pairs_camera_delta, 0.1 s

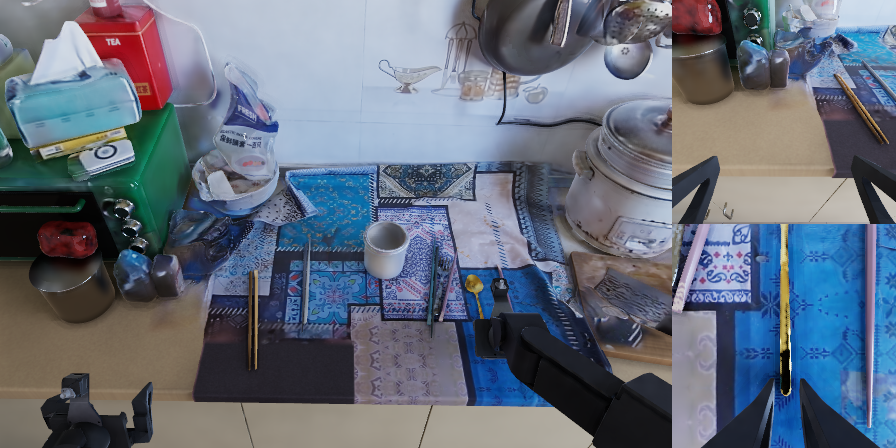R 297 231 978, 0 35 94, 100 1 -1, 19. L -342 259 793, 2 -41 91, 100 0 -2, 99. Camera 872, 1 -70 -71

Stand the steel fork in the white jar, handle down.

R: position x=-1 y=-5 z=-2 rotation rx=-0.1 ry=-0.1 rz=-0.1 grip=+1 | L: rotation rx=-0.1 ry=+0.0 rz=+0.0 grip=-1
